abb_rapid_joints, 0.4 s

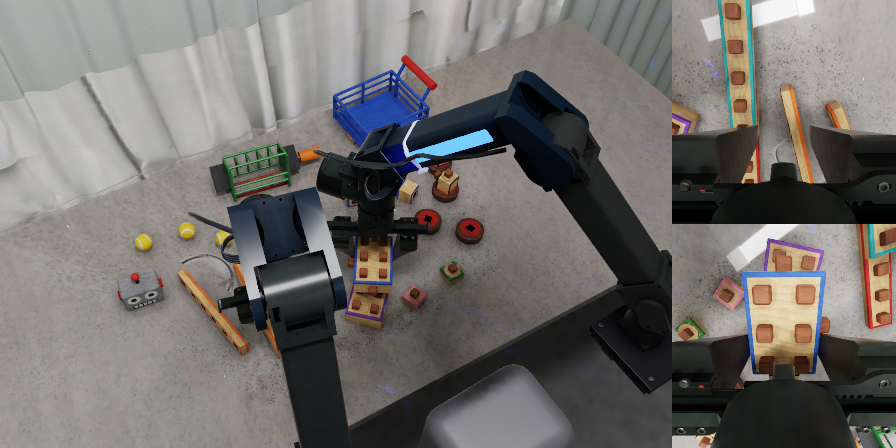R joints 35 133 92 -49 1 69, 345 -15 86, -1 0 -100, 56 83 -1, 63. L joints -13 111 61 -36 -1 2, 312 182 101, 1 1 -100, 27 96 1, 45. Camera -169 354 1037, 51 -29 -81, -51 -86 -1
T_ROB_R: MoveAbsJ [34.9,133.2,91.9,-48.7,1.1,68.7], vmax, fine, tool0;
T_ROB_R: g_MoveTo 63.2;
T_ROB_L: MoveAbsJ [-13.2,111.1,60.6,-36.5,-1.2,1.7], vmax, fine, tool0;
T_ROB_L: g_MoveTo 45.4;

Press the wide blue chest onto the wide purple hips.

T_ROB_R: MoveAbsJ [37.0,131.8,88.6,-46.6,1.1,80.3], vmax, fine, tool0;
T_ROB_R: g_MoveTo 22.2;
T_ROB_L: MoveAbsJ [-11.3,109.5,60.0,-37.7,-0.7,4.2], vmax, fine, tool0;
T_ROB_L: g_MoveTo 46.5;
